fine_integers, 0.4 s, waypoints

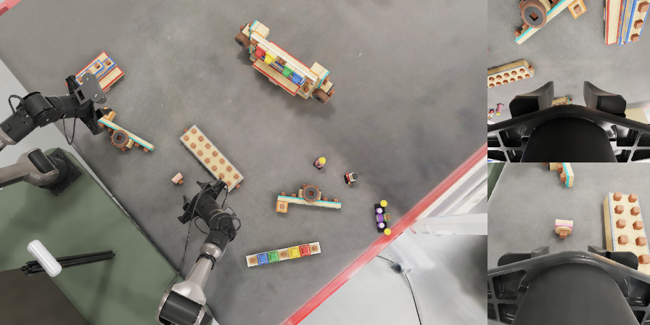R 274 -42 73, 1 69 -72, 99 7 8, 50. L 255 284 221, 50 -6 -86, 26 96 9, 44. Camera 304 -226 1498, 10 10 -99, 74 -68 0
27357,-4183,7324,-16994,-18731,-7676,4958,25469,28421,22064,3784,25824,224,4397

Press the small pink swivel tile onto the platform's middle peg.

26646,-883,8067,-16833,-17046,-7938,4958,23055,32682,22019,56,25454,754,4452
